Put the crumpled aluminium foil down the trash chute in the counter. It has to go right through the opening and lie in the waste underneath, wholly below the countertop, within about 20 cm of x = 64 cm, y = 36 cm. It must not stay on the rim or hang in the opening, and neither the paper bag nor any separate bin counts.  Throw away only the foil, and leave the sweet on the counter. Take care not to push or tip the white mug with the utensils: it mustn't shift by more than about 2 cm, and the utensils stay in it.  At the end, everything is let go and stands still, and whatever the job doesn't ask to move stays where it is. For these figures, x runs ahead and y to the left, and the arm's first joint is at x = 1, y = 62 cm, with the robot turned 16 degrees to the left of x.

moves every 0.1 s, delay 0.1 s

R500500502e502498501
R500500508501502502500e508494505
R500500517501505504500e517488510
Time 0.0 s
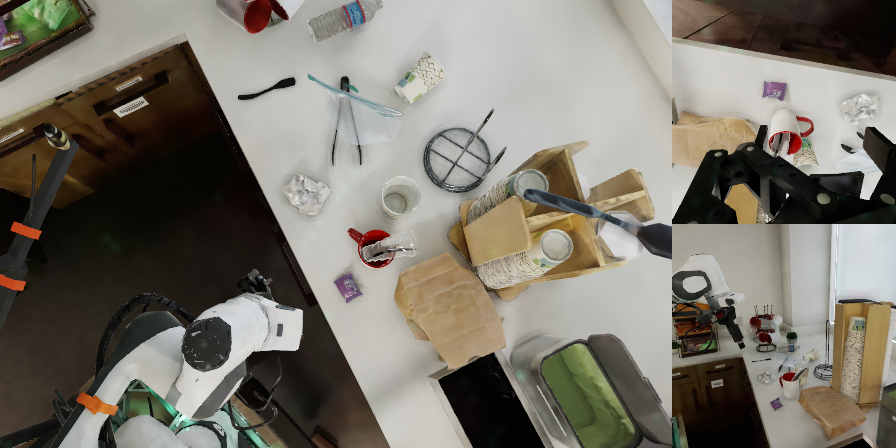C582 R472787252520596518441497581088e389711143

R501500529502509506500e529480519
R503500542503513509500e541473529
R505502554503516511500e553467540
R508507563502519513500e563465552
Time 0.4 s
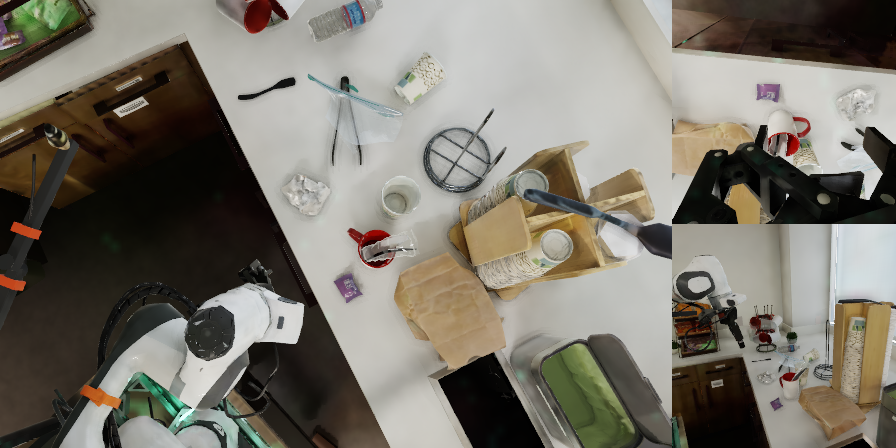C582 R471787257517597518448493585088e394708146

R511515571501522515500e570467564
R513524577500525515500e574471575
R515533582498527514500e575479586
R516544584496529513500e573489594
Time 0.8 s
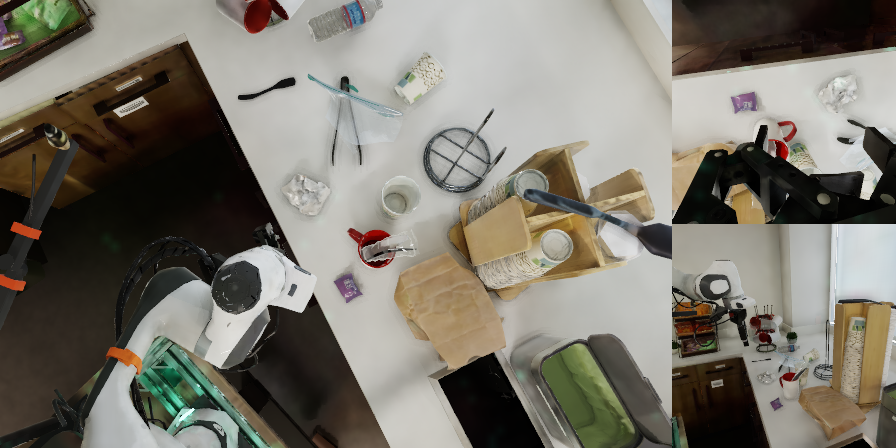C582 R471791274507598519469484594088e409700160

R516553585494530512500e569500600
R515563583493531510500e563511603
R514571580493531508500e555522603
R512576574492530506500e546531600
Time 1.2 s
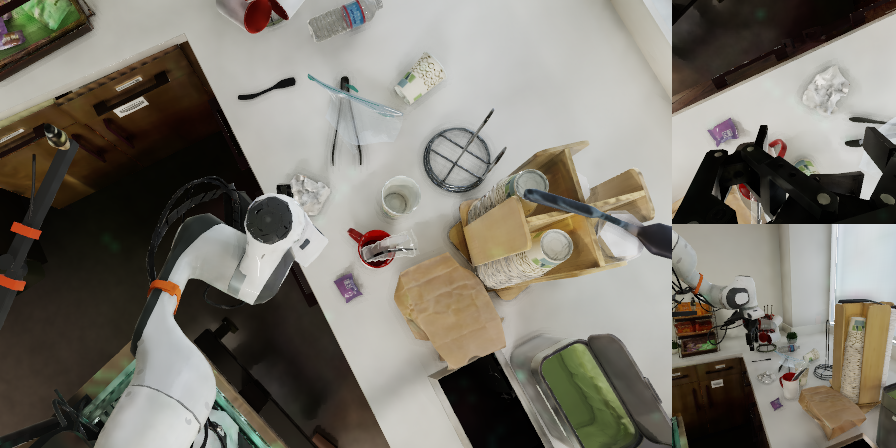C582 R473806295499599513500487599088e427698184

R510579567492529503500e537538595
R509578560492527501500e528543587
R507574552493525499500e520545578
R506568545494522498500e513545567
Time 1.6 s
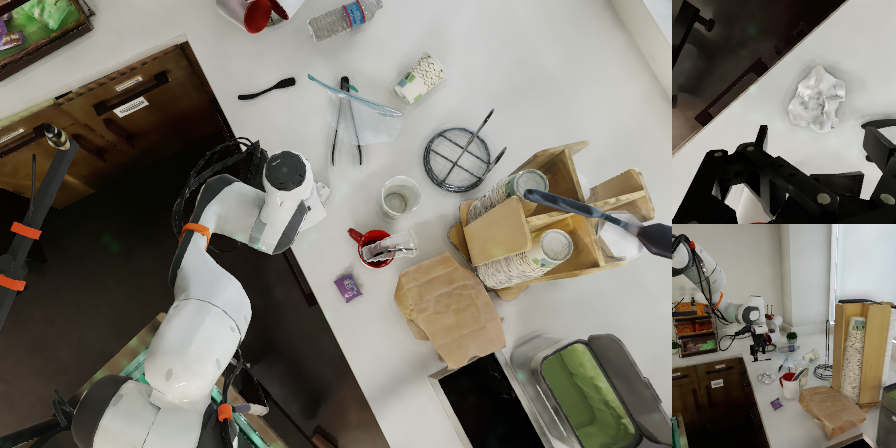C582 R473829311497600506528495596088e438707209

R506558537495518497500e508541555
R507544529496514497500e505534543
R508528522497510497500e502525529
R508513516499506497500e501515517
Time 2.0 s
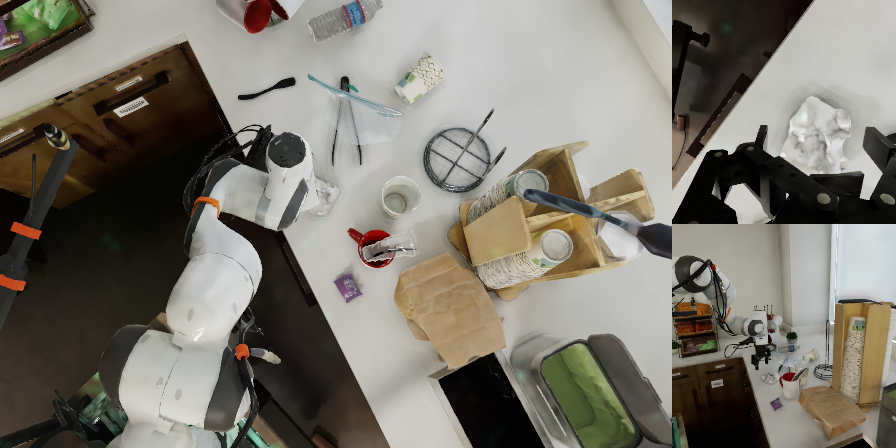C582 R472848319497600500544501590088e441717224

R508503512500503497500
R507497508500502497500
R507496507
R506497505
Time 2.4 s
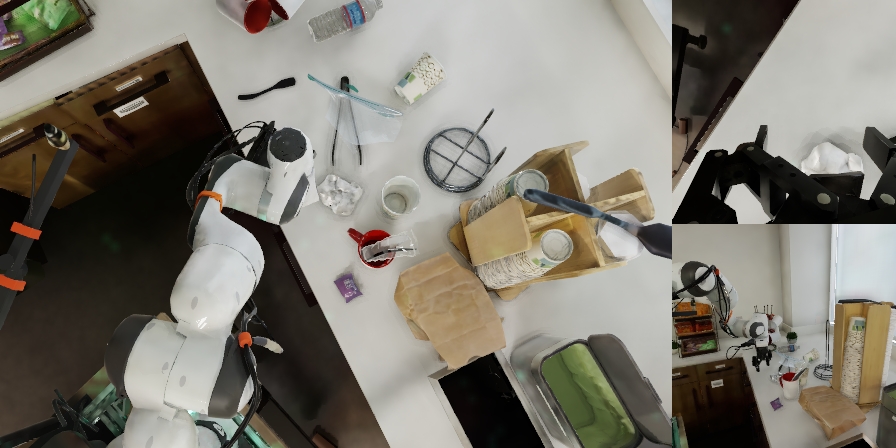C582 R473850321498600500547501588088e441720227

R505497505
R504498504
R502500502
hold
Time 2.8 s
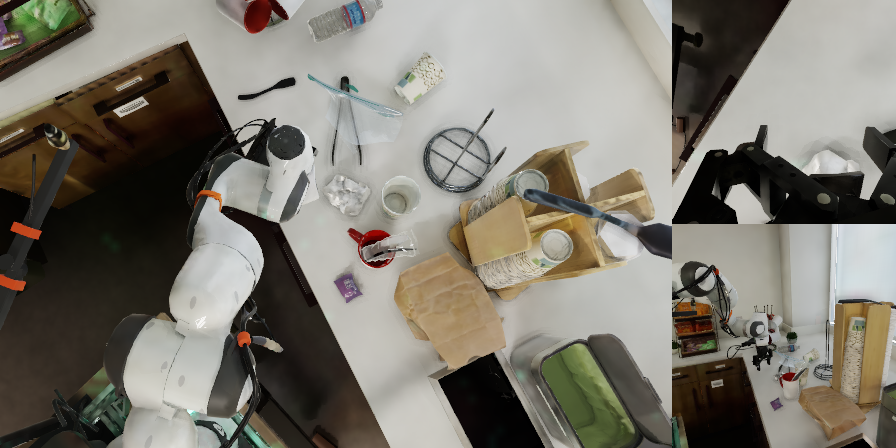C582 R474849323500600500548500588088e441720227

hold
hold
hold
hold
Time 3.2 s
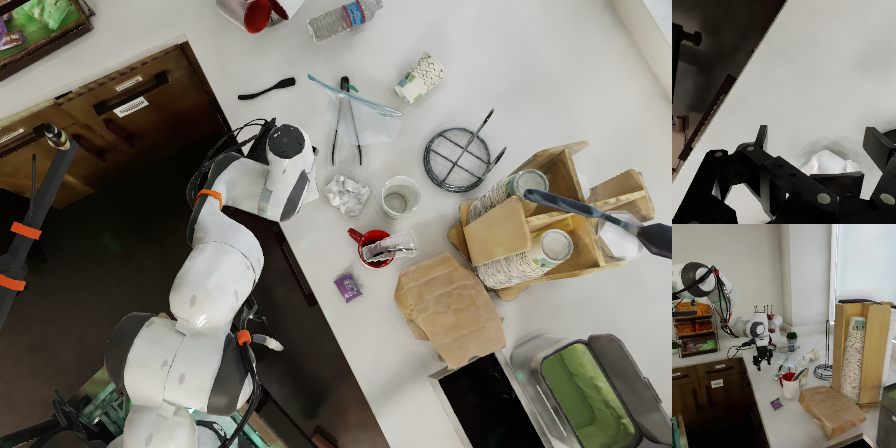C582 R475850323500600500548500588088e441721228

hold
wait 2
R512499499
R525499499500502500500
R539499500
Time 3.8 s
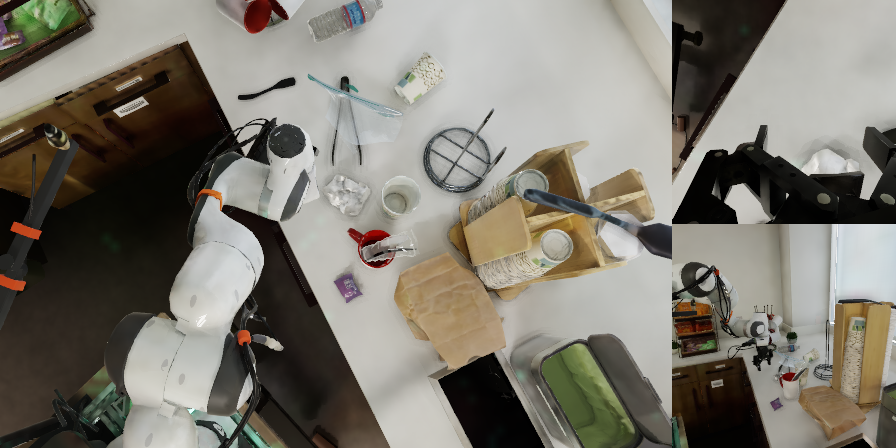C582 R476850322500600500548500587088e441721228

R545501500500503501500
R544502501
R530503502
R523503504501500502500
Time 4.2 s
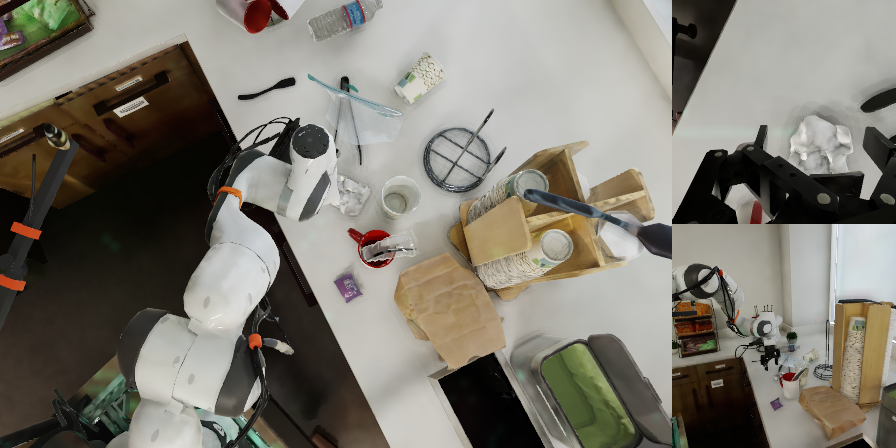C582 R488849321501600499552500585088e444723228

R517503504
R515502504
R515502503
R513502503
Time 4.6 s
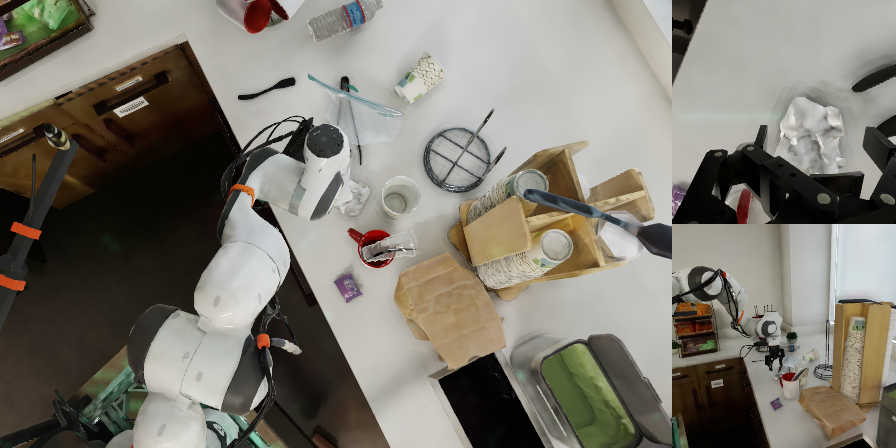C582 R494849322502600499553500585088e447724229

R511502503
R510502503
R509502503501499503500
R509502503
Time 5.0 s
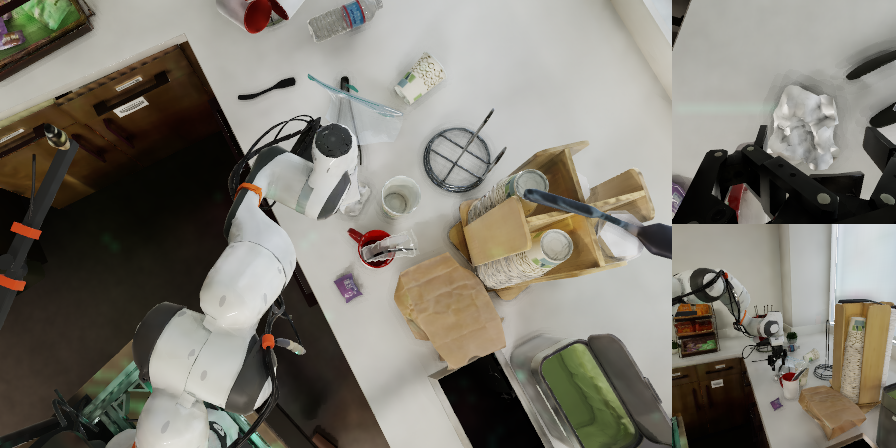C582 R498849322502600498554500584088e448726230

R507502503501499503500
R504502503502499503500
R501502503502499503500
R499502503502499503500
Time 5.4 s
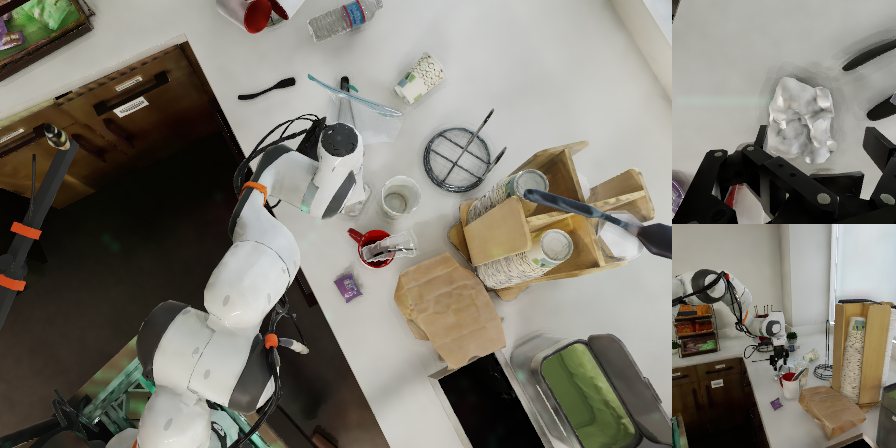C582 R500849322502600498554501584088e449726230

R498501503502498503500
R498501503502498503500
R499501503
R500501502
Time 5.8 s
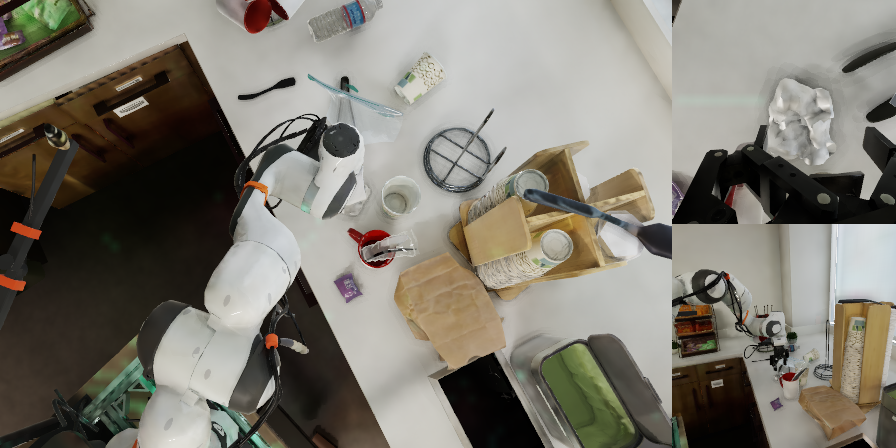C582 R500849322501600499553501585088e449727230

hold
hold
R498500501
R498500501
